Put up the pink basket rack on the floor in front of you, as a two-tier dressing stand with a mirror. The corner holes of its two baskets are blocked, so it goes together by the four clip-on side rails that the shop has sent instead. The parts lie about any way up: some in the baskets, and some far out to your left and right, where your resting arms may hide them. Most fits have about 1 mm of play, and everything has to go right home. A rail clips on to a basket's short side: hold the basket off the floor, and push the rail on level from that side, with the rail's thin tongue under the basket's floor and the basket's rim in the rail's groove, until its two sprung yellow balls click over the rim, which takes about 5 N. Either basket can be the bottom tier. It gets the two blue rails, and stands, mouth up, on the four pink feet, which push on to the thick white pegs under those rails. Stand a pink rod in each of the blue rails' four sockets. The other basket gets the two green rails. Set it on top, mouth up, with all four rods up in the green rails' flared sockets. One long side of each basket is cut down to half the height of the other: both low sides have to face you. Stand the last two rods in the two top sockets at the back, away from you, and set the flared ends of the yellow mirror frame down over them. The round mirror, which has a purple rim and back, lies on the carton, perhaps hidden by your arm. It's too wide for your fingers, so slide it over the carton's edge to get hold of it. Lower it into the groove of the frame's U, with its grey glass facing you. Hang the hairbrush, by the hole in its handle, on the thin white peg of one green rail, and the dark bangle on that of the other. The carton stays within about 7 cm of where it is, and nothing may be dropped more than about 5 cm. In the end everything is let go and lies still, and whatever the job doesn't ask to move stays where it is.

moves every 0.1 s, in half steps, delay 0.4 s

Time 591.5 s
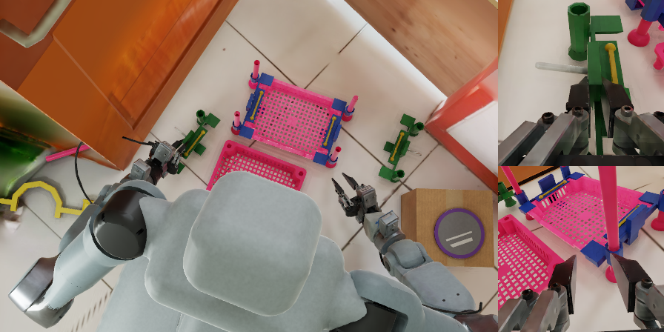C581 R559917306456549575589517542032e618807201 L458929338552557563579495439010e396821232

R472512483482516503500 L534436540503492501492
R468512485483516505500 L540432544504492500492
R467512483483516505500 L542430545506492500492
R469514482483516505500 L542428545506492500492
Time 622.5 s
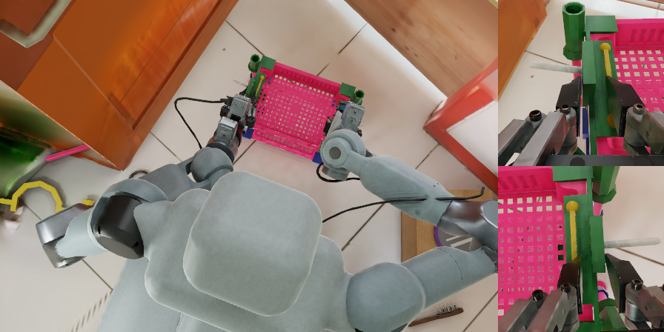C581 R562896338515590541593501463023e621801257 L502895363531556577593499463023e401835262

R504498500 L487440490
R504498500 L491446495
R504498500 L480466478501498493500
R504498500 L464478454502496488500
R504498500 L463482446500498489500
R504498500 L463492446499498487515
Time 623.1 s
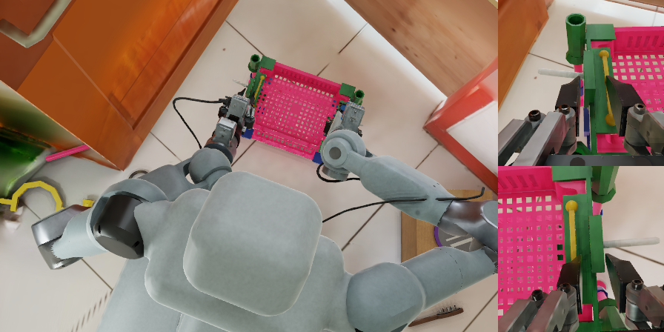C581 R562896338515590541593501463023e621801257 L502888361531556577593499462023e398832260

L457498446501496487515
L454508439499496487511e461444453
L466506458499496492500e477460464
L461508462498494490500
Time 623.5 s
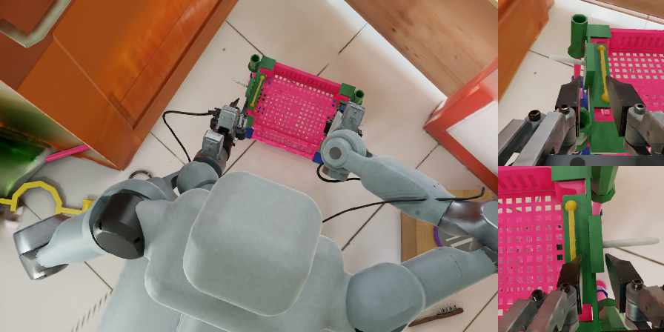C581 R562896338515590541593501463023e621801257 L496884351536553577593490464027e390825254

L454504456498494486500
L446514442495494487500
Re501490508 L461512462495496493500
Re501490508 L458512465495494493500
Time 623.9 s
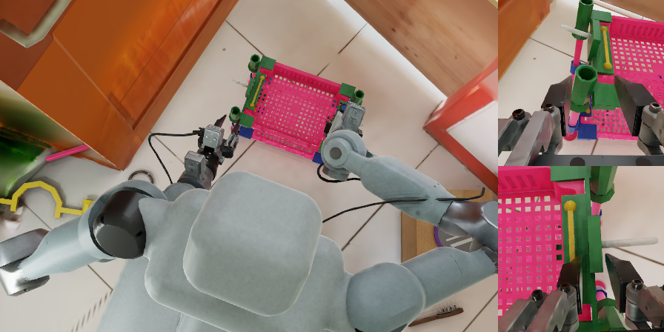C581 R563896338515590541593501463023e621801257 L488885340539549578592480467037e383814247

L448508463495490487500
R496502502 L438518449490490487500
R496502502 L454512467494494491500
L453510469493494492500
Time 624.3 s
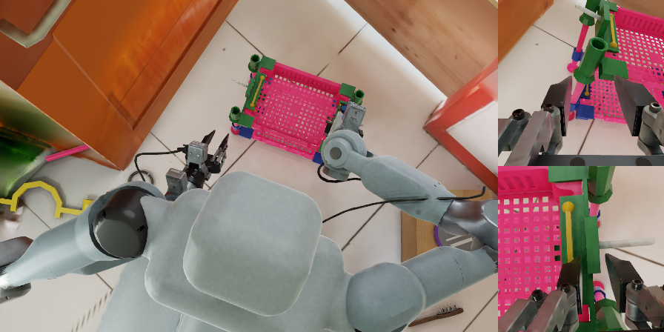C581 R563896338516590541593500463023e621800258 L481886332540548578591472471037e378806244

L445510466491490489500e489452474
L437516457489490489500e493448462
L449514471491492493500
L446512474491490493500
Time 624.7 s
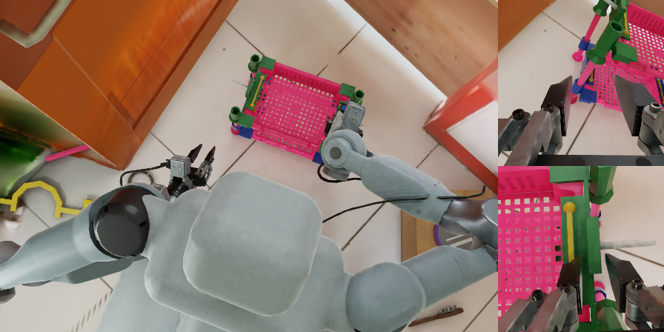C581 R563896338516590541593501463023e622800258 L472889324540549577590461478037e375797242

L441508472489488489500e498454468
L432516461485488491500e503446455
L447512476490490496500
R498478496 L446510479487490495500
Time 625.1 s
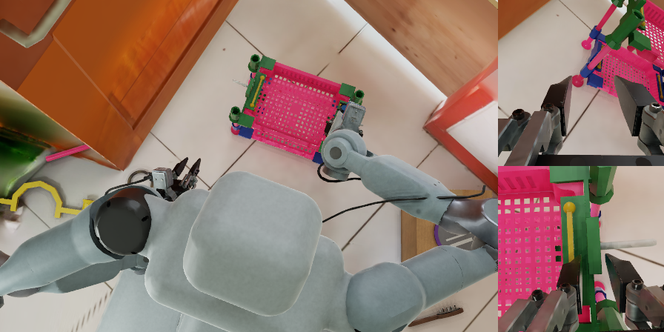C581 R563896338515590541593501463023e622800258 L463891316540551576587452487037e373788237

R498456494 L439510477484488492500e507454465
R497442497 L432512471482488492500e515450451
R500446485501508502500 L423514475482482492500
R504452468497516503500e512474497 L422516478480484493500
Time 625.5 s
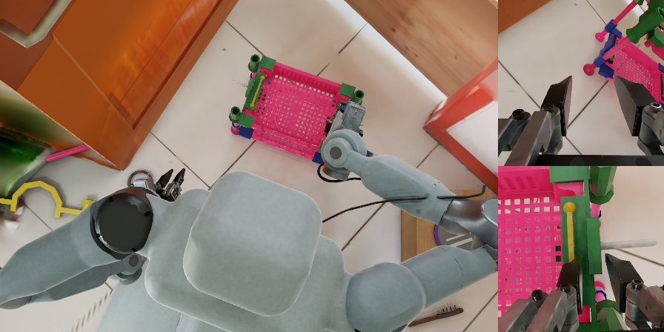C581 R563896337515590540593501463023e622799258 L452894309538556573583445499037e373780232

R504462466497516503500e512474502 L435514479481488495500
R507476458494520502515 L435514483481486495500e503464490
R512494439489528505515 L430516483478482494500e505466487
R509498449491522504510 L438512491483486496500
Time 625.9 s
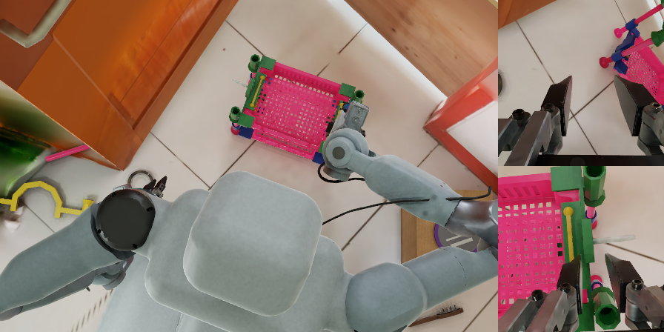C581 R563886333517591538590501457023e624796257 L439897303535564568578440517037e374771228

R510506446491520504500 L448512493486488497500
R512512435489522505500e511480491 L444516495481484497500
R514514434488522503500e512474493 L444516495481486497500
R516514439490518502500 L448514500484486498500
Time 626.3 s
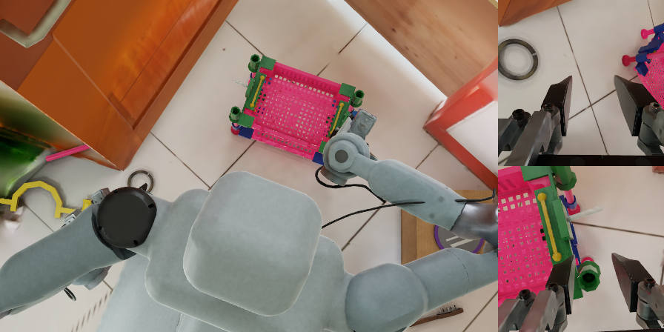C581 R565883324520593530582501443037e626793255 L428900299531572562572439534037e374764228

R516520433488518503500 L448514500484486498500e506492489
R517524426486520503500 L449514501481486497500e507494486
R509516449490514502500e507480495 L459510506489488500500
R510520451492510501500e508476499 L463510509491488499500
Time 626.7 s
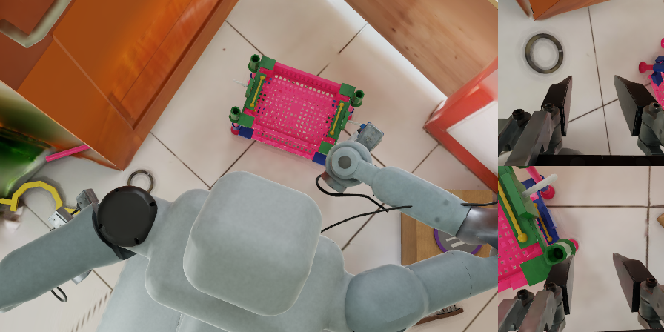C581 R567885312521596520572498431037e627791253 L418903297528579555565442550037e373761229

R513524447492510501500 L459514506486484497500
R517532430487514501500 L453516513484486498500
R510524451492510501500 L466510512489490500500e504510490
R510526451494510500500 L465512514491490499500e508516484
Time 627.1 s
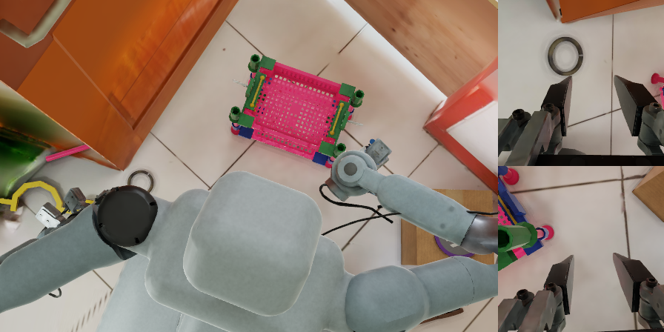C581 R570890301521597511564494424037e629790248 L411906296525583549557446562037e374760227

R513534443496512500500e505490485 L463514515488484496500
R515540431494512500500e506490483 L453516521487482499500
R513526452494508500500 L467510515491488499500
R514526455496510500500 L468512517490490497500
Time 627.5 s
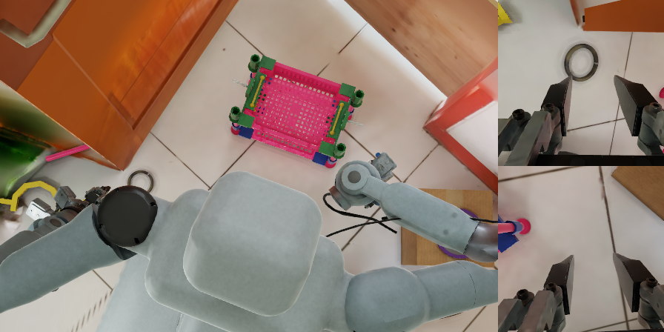C581 R573896289521598503557490418037e630788244 L404909297523588542548452574037e374761228

R517534446497512499500 L463516520486484497500e498524505
R522540431496514500500 L456518529487482499500e498530505
R513528452496510502500 L468510522493488499500
R516528455498510501500 L466512522492488497500
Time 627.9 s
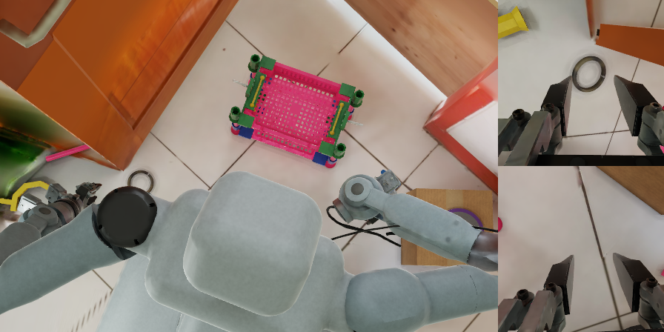C581 R575901280521598499551488415037e631788241 L398912298522590537539458582037e373764228

R519534447499514503500 L461516522488484496500
R526538431497516503500 L454518531488482496500
R519526451498512501500 L469512524490488497500
R519526451499512503500 L467514524491488499500e504536500
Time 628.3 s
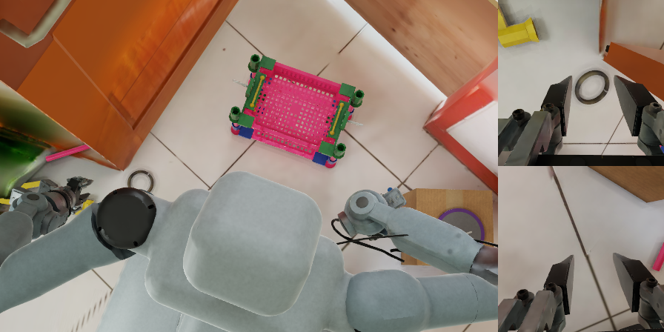C581 R578908271520598496544488411037e631788234 L392915301521593531528464589037e372768230

R521532446501514508500e500486435 L465516530490484496500e507550497
R532536431499518509500e498480425 L458518539490480496500
R522524454499514507500 L465512530493486499500
R526522457499512509500 L466512529493488499500e513554499
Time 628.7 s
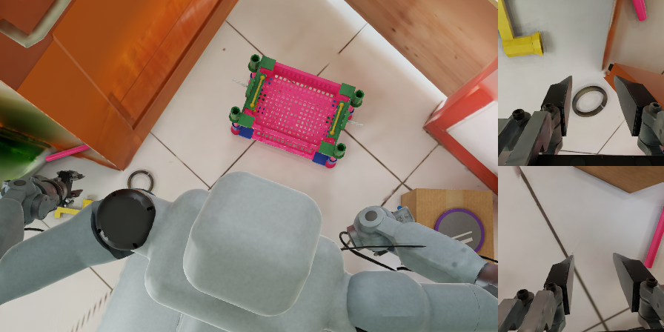C581 R581914261517598495536489407037e632786225 L386919305520595525518472594037e371773234

R529526454503514514500 L463518530488482496500e519572499
R542532433500518515500 L459518549490478496500
R529522454499512509500 L468510539495486498500
R534522456500512511500 L469514530493488499500e518558512
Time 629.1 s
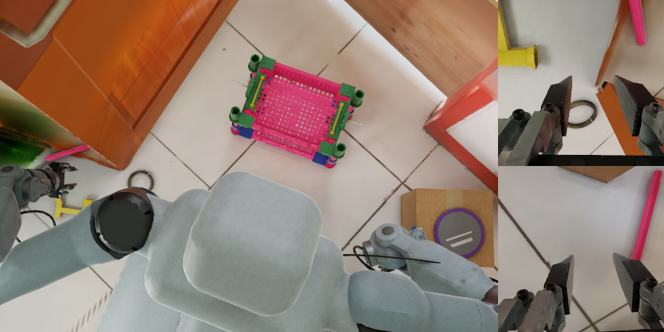C581 R586919251509599494527492404037e632782214 L381922309521596519507479597037e372781236

R530526451502514521500 L469520530488484496500e524574516
R549528439500516517500 L468516550493480494500
R545526447501514519500 L468512548494482496500
R536522451501510519500 L470514532491486499500e521558530
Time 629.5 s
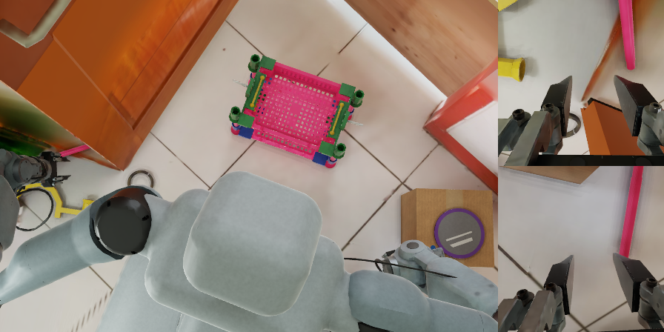C581 R590924242497600495519495402037e631777207 L375925314522596514495486599037e374792239

R541520457502510514500 L476512527493488499500e528564521
R529516465501508513500 L485508532497488497500
R521510476498504505500 L481506527497490499500
R510504487 L483506522497492499500e524542521
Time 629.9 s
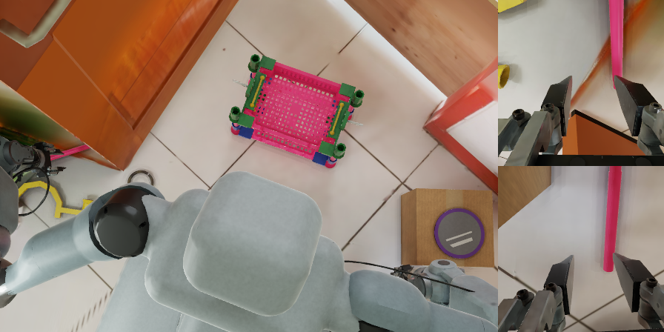C581 R598929233482598498509499400037e631773203 L370929321523597510484493598037e377803244

L486506514495494498500e530550516
L491504521498492496500
Re495502489 L487502521499494498500
Re495502489 L487502512497494499500e523534519
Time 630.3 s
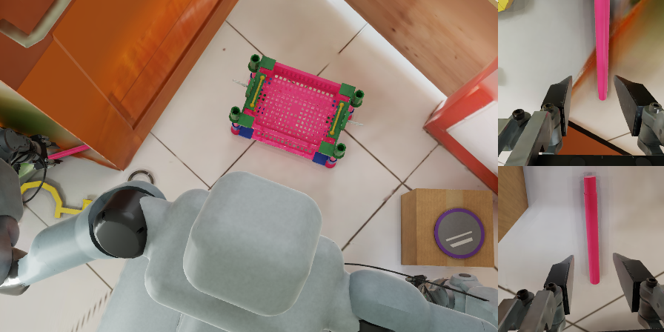C581 R602931228477597499506500400037e631773203 L367931326524597509477497597037e381812249

L490502513496494500500e529540518
L496502517499494498500
L495498513
L494498502
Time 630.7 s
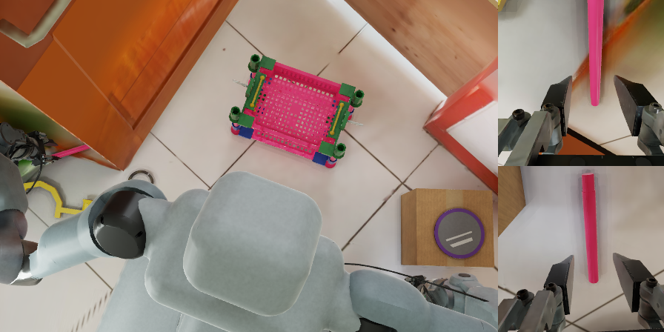C581 R601931228476597498505500400037e630773202 L365932328525597508474499597037e384818252

L494496502
L494496502
L496496502
hold
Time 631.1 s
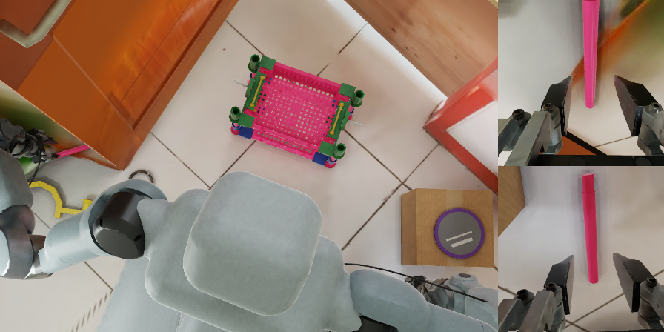C581 R601931228476597498506500400037e630773201 L365933330526596508472499596037e387822254

hold
hold
L504526498
L508546499501498502500
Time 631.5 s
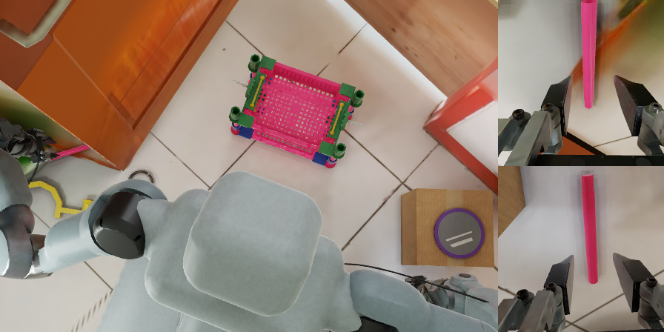C581 R601931228476597498506500400037e630773201 L365932330526596508471499596037e388822255

L512550497499498503500e529532512
L509536496e527528508
L511526506
L506524504
L508524499
L506520500
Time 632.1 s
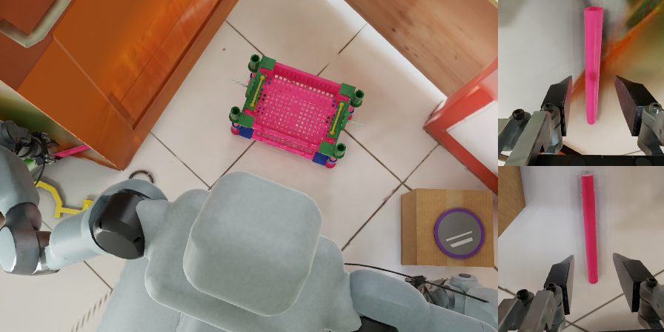C581 R601931228476597498506500400037e630773201 L366940330524597508471499596037e390825257

L504518500
L504516500
L506514500
L507516501
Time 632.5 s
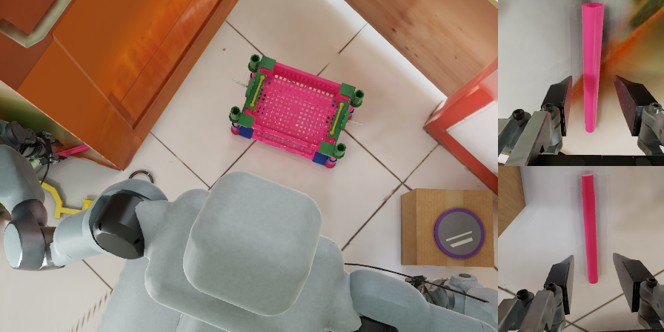C581 R601931228476597498506500400037e630773201 L367944330524597508471499596037e392828259

L504514500
L504508498500500500463
L502502499500500500463
L502502499500500500475
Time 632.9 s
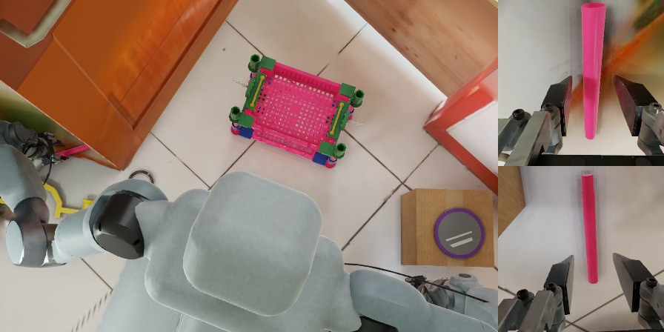C581 R601931228476597498506500400037e630773201 L367947331524597508471499596037e393828260

L502502499500500500487
L502502499500500500487
L502502499500500500487
hold
